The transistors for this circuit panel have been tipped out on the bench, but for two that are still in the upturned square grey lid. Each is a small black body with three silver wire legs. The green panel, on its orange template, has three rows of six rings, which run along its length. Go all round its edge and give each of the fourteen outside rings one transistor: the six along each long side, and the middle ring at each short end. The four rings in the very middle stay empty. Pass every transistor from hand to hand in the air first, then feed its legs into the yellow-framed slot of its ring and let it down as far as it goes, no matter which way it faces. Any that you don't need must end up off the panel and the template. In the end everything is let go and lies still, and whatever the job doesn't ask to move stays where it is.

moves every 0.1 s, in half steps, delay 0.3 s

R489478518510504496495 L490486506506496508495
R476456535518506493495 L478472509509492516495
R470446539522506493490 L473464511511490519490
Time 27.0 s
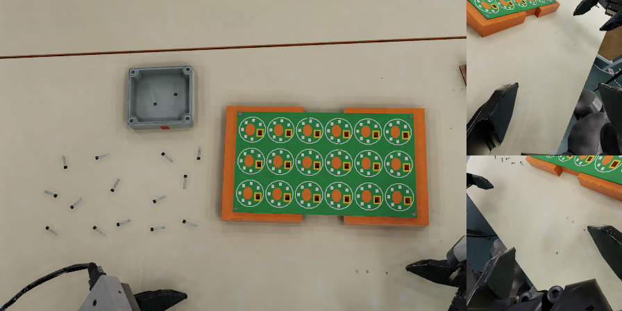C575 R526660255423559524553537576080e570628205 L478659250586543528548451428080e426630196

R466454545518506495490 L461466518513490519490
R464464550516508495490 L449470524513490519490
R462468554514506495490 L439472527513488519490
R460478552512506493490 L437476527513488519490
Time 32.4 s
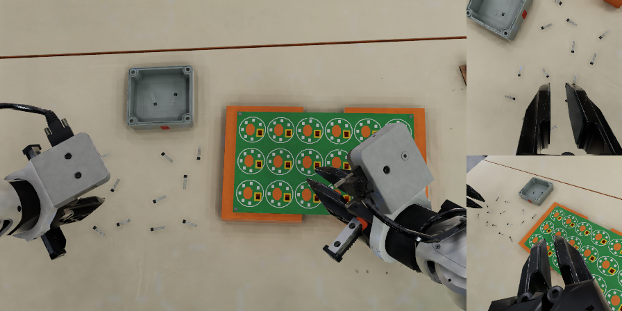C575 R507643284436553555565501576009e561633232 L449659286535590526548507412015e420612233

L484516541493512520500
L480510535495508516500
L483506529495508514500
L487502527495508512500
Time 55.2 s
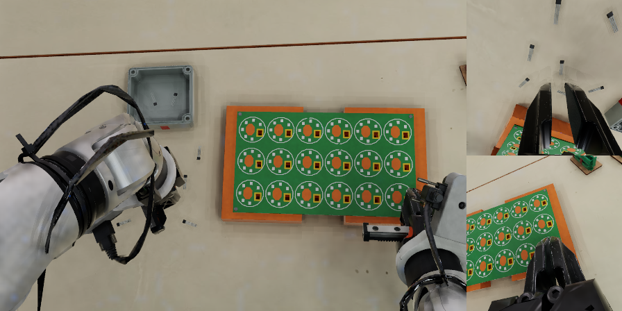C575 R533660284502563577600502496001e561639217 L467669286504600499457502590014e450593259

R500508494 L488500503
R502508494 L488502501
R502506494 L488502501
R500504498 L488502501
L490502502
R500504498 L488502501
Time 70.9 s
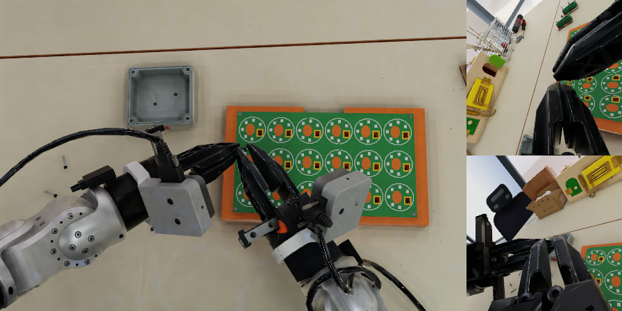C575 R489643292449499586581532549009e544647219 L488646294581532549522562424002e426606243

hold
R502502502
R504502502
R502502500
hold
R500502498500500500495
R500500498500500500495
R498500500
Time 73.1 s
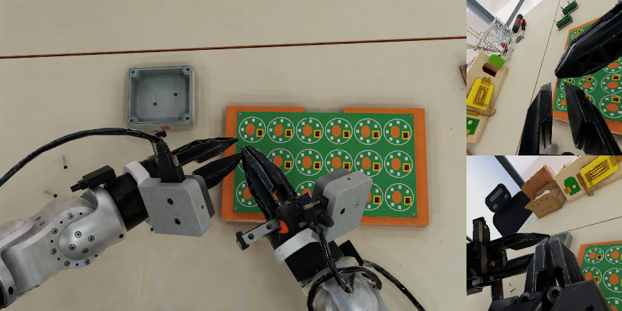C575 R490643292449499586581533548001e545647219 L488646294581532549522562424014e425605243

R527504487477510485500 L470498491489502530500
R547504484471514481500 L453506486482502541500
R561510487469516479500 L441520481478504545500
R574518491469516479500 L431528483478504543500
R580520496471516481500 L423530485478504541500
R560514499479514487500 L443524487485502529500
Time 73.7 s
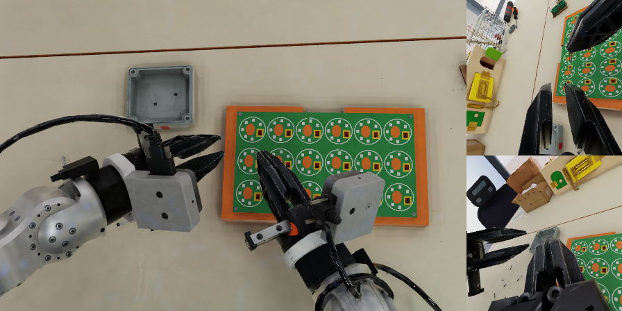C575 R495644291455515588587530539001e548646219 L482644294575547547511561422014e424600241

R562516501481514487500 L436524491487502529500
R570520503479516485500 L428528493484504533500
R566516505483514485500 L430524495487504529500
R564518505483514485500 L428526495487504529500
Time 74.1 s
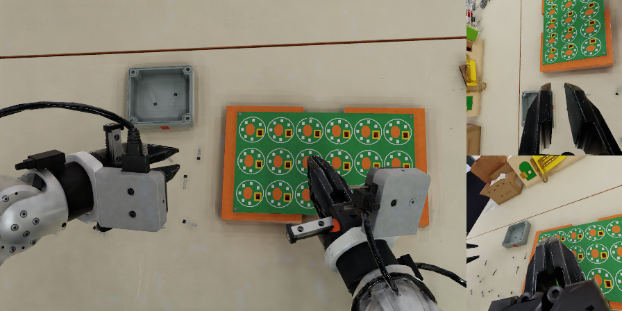C575 R508648290467535588593525526001e554643219 L471647291563568538496552415014e422596237

R570522507481516483500 L422530493485504531500
R566524507483516485500 L426528495487504529500
R560526507481518485500 L424530497487504531500
R560530509481520483500 L422534497484506533500
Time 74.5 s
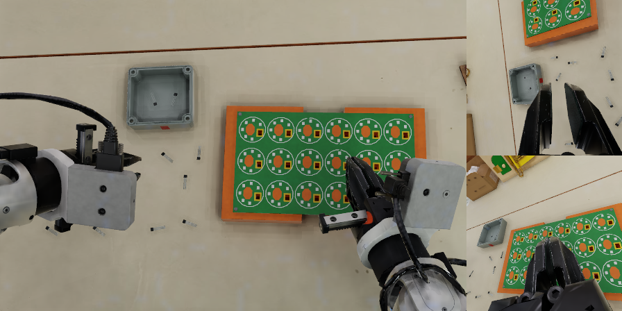C575 R520651291478547585597517515001e557640220 L458651290551581531484544411014e422595236

R554526508483516483500 L432530497485504529500
R544524504485516485500 L428532495485504531500e505518512
R536522504487516485500e487506511 L424538493482504535500e507522516
R526518503490512490500 L440528499489504530500
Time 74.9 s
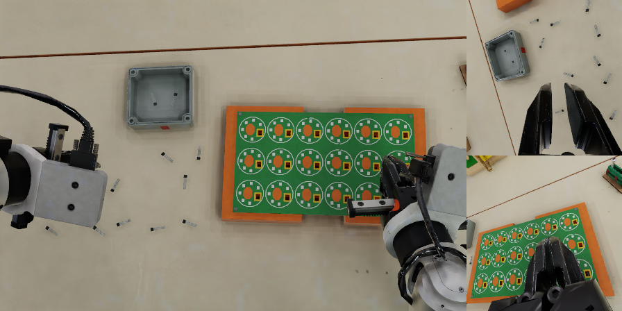C575 R528656292491558581599509505001e558639222 L447655290537590522475533409014e422596238

R520516503494508492500 L450524504489504528500
R520512503496508492500 L452530498487504527500
R514510503498506496500 L454532496485504527500
R510508502 L460524492487502521500
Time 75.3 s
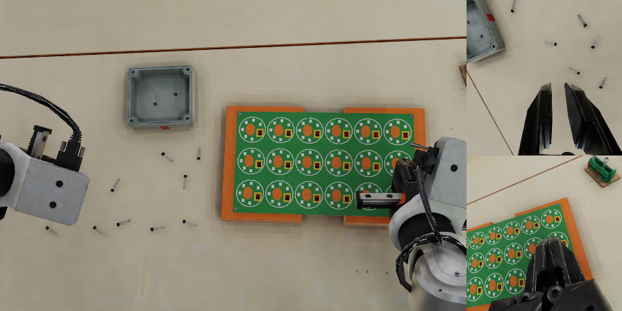C575 R531659293498563578600504499001e557639224 L438659289523596515468522408014e424598240

R510504502 L468524493489500520500
R508502502 L472524493489500518500
R508502500 L474524493489500518500
R508502500 L474520495491500516500
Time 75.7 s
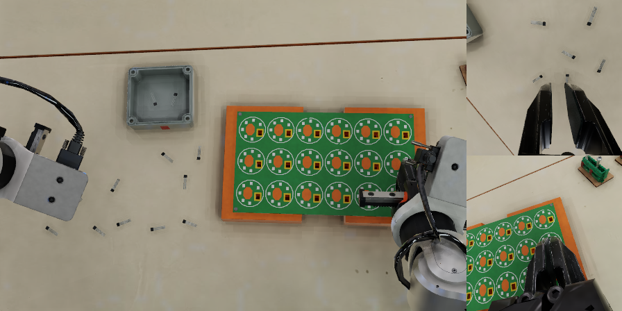C575 R533661293501564577600502497001e557640224 L433663290512599508463512408014e426600243

R508502500 L478520493493500514500
R508502500 L480520493494500510500
R508502500 L480522493496498508500
R508500500 L482518495496498508500
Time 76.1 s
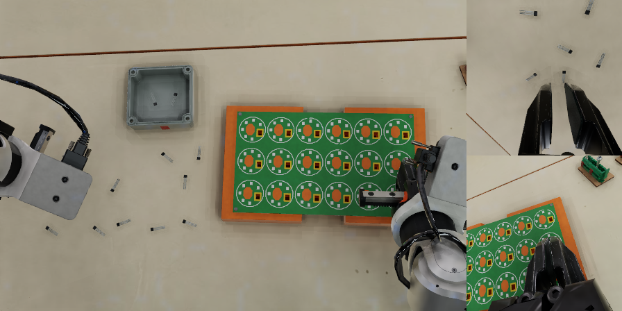C575 R533661293501564577600502497001e557640224 L431666289504600504460505408014e428601246

R508502500 L486512495498500506500
R508500500 L488508495
R508500500 L486506493
R508500500 L486506493496498506500
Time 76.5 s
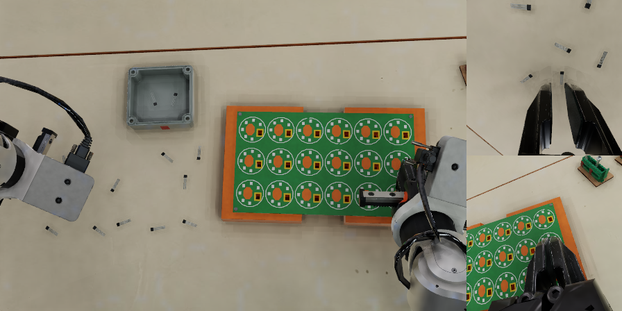C575 R533661293501564577600501497001e557640224 L430668289502600502460503408014e428603247

R508500500 L486506493496498506500
R508500502 L486506493496498506500
R506498502 L486506493
R504500502 L486506493
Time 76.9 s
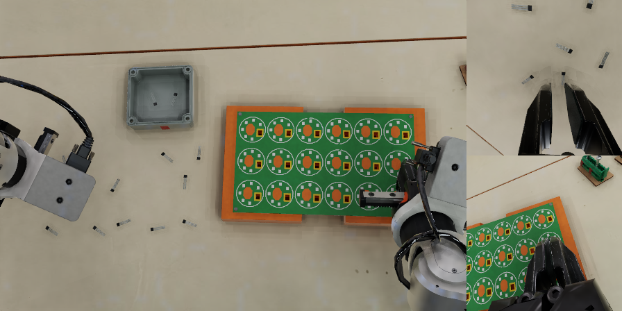C575 R533661293502564577600501497001e557640224 L430669290502600503460503408014e429603247

L488506493
L488506493
L488506493
L488506493
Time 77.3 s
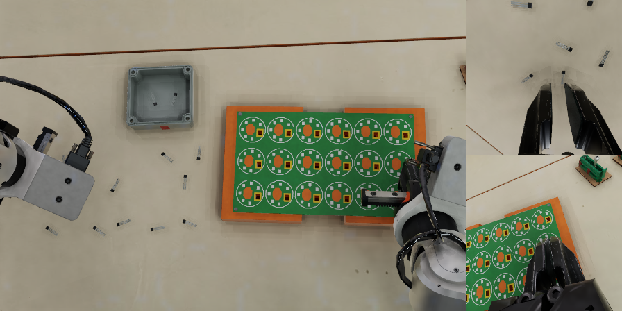C575 R534662293502564577600501496001e557640224 L430668290502600503460503408014e429603247

L488506493
L488506493
L488506493
L490506494
R500502500 L484512489498496504500
R502504500 L483516487498494504500
R500508500498500498500 L481518485498494504500
R500510498 L481516487498494504500
R498512498 L482514491498496504500
R498510498 L484514493496498504500
R498506498 L484514493498498506500
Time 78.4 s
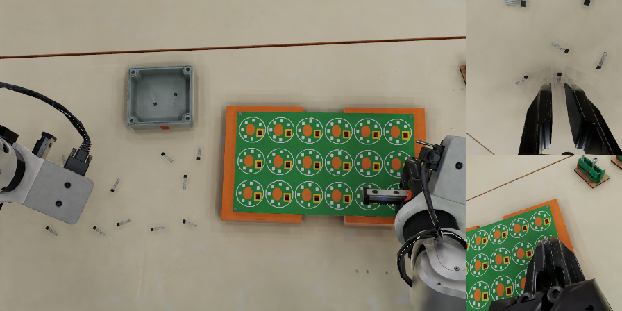C575 R534662293503564577600501495001e557640224 L429670288503600502462503408014e428604246

R496506498 L488516493
R496506498 L488514493
R498504498 L486510493496498506500
R496504496 L486506493496498506500
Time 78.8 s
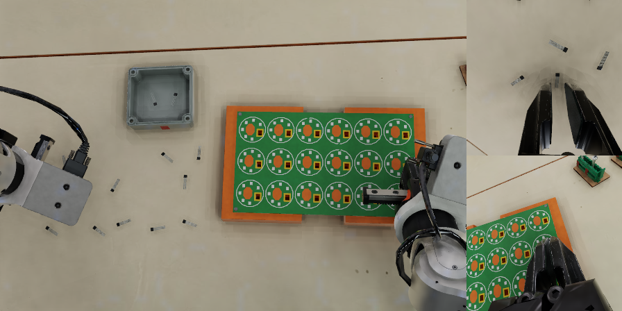C575 R534663293503564577600500496001e557640224 L429672288503600503463503407014e428604246

R496504496 L486506491496498504500
R496504496 L486506491
R496502498 L486506493
R496502498 L488506493498498506500
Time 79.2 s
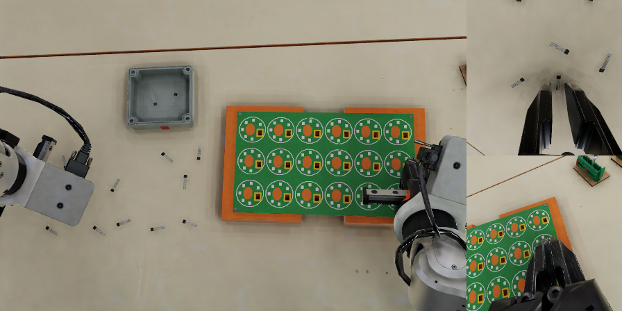C575 R534663293504564577600500495001e557640224 L429672288502600503463503407014e429605247

R496504496 L488506493498498504500
R496502498 L490508492
R496502498 L488506491
R496502498 L488506491
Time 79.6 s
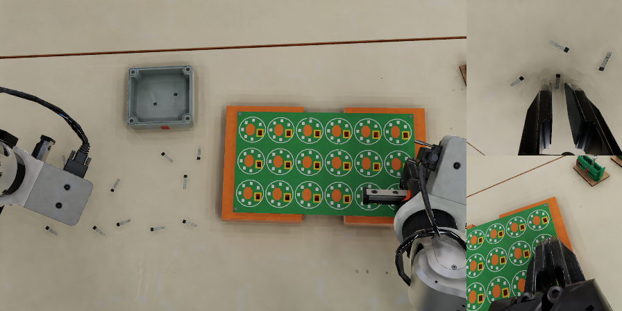C575 R534663293504564577600500495001e557640224 L428672288502600503463503407014e429605247

R496502498 L488508491496500504500
R496504496 L488506491496500506500
R496504496 L488506491496498506500
R496506496 L488508491496498506500
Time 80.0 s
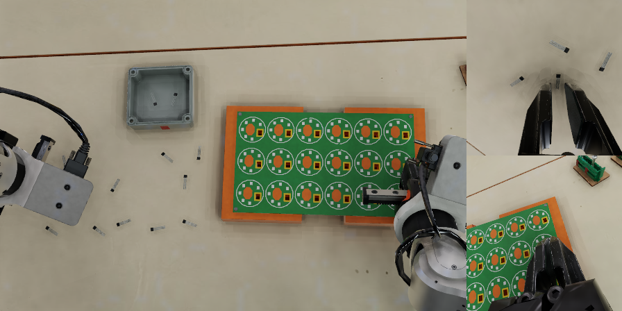C575 R534663293504564577600500495001e557640224 L428672288502600503463504407014e429605246

R496504496 L488506491
R496504496 L488506491
R496504496 L488506491
R496504496 L488506491
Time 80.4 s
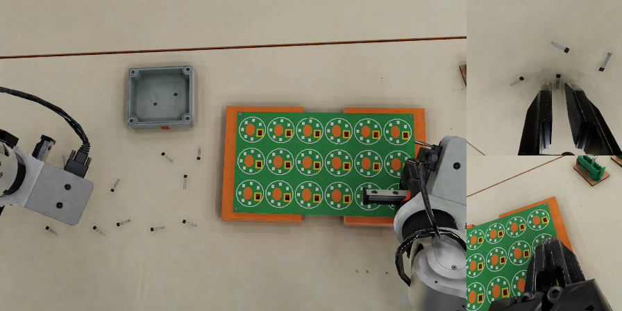C575 R534663293504564577600500495001e557640223 L428672288502600503463503407014e429605247

R496504498 L488506493
R496504498 L490506494
R496504498 L490506494
R498502498 L490506494
L490506492
L490506492
L490506494
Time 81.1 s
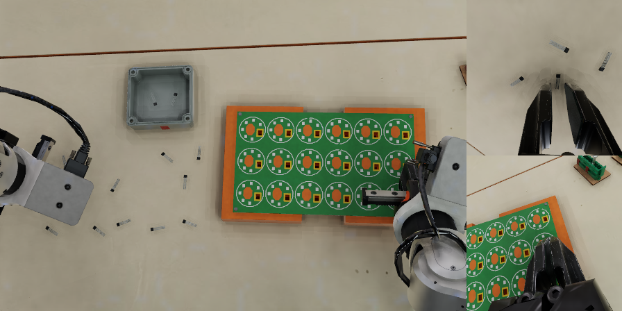C575 R534663293503564577600500496001e557640223 L428672288502600502463503407014e429605247

L490506492
L490506492
R498504498 L490506494498500504495
R496506496 L490506492498500502495
R496506498 L492506494498500502495
R498506500 L492506494498500502495
R498506500 L492506496498498504495
R500506500 L492506496
R500504500 L492506496
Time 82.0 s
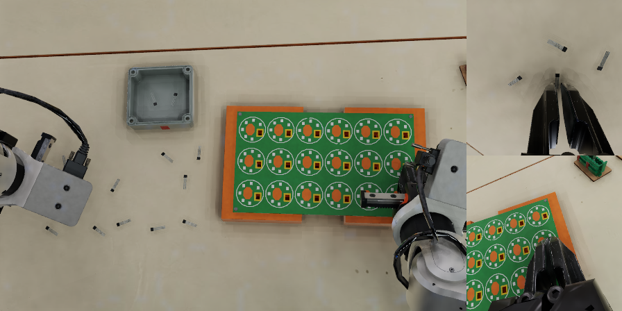C575 R534664293503565576600500496001e557640223 L428672288502600502463503407004e428605246

L494506494
L494506494498500502505
L494506494
L492506496
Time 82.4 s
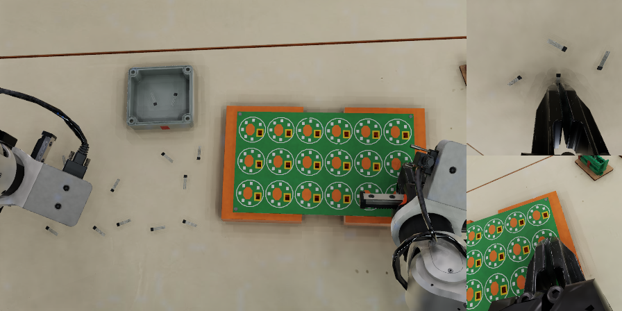C575 R534665293503564577600500496001e557640223 L428672288502600502463503407002e428605246

L492506496
L492506496
L492506494
L492506494
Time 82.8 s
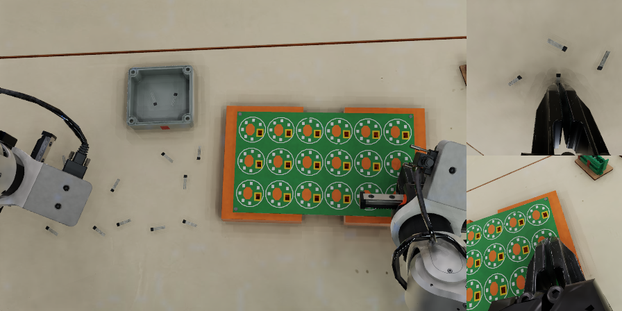C575 R534665293503564576600500496001e557640223 L428672288502600502463503407002e428605246

L494506494
L492506494
L492506494
L494506494
R500504500 L504480494502492498500
R502510502 L514454495506484490500
R502510502 L540442498513476481500
R502508502 L560446503515472475500
R500506500 L574456503513472475500
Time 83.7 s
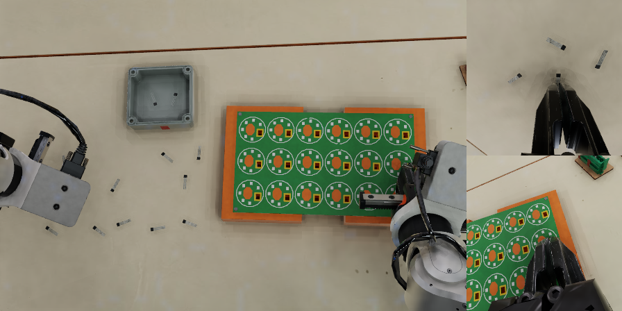C575 R534666293503564576600500496001e557640222 L428669288503600504467505406002e427602244

L578460503513474477500
L562470503509480482500
R500500500502500500508 L562472503509480482500
R500500500500500500508 L570472507509480480500
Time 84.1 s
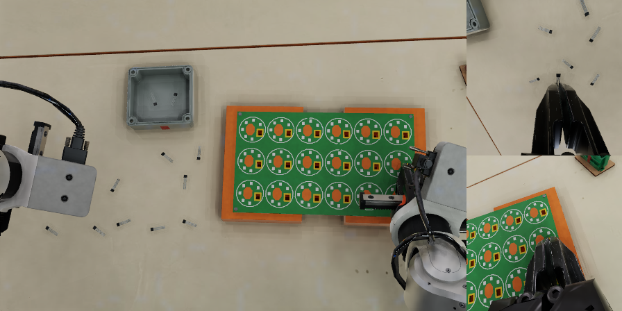C575 R534667293503564576600500496001e557640222 L438661288514598514483516403002e424597240

R500498502500500500506 L568472505509480480500
L570476505507480480500
L576476505507480478500
L574476505507482480500
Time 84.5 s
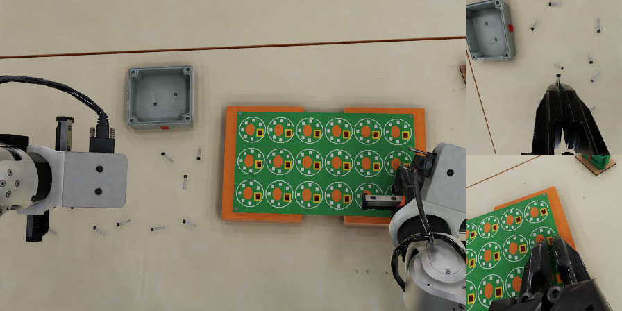C575 R534667293503564577600501496008e557641222 L451656288524594522498523403002e424595239

R494480500502494506500 L576476505507482478500
R488462497505488514500 L578476505509480476500e511518521
R484456497507486516500 L568480507507482478500e511522519
R474456497503482522500 L572478507507480476500
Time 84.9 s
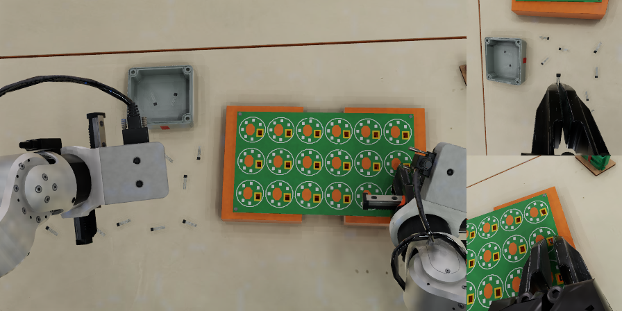C575 R534667293502565576600501496008e557640222 L464652289533590529512526404002e425596242

R464458492497478528500 L576474511509478472500
R470466495497482522500 L558482505505484478500
R460464492495480524500 L552484504505484476500
R450460492493476528500 L558484507507480470500
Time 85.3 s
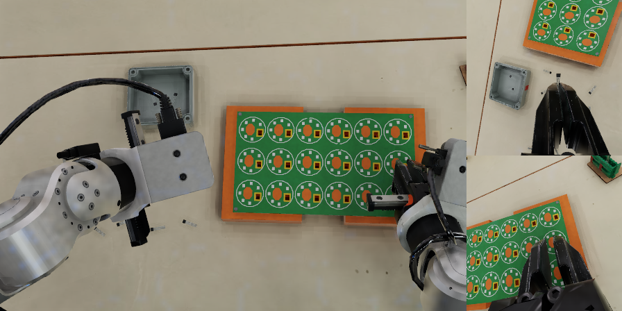C575 R530659292487563577599513506008e559638222 L477650290541583537528527408002e427599245

R434454489491472532500 L554486504505482468500
R429460487489472532500 L544484506505484470500
R425464487492474534500 L528486507507488478500
R423470487496474536500 L520490503505492482500
